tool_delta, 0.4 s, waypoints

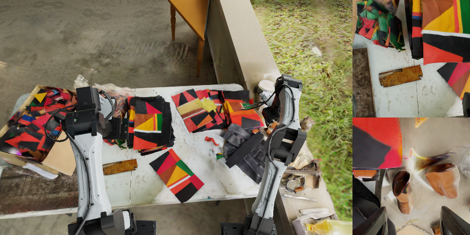R 442 877 568, 11 99 -3, 94 -10 31, 50. L -222 669 400, 1 89 45, 100 -1 -1, 98. Camera 970, 0 83 56, 100 0 0

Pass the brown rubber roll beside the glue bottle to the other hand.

R494498503502497500498
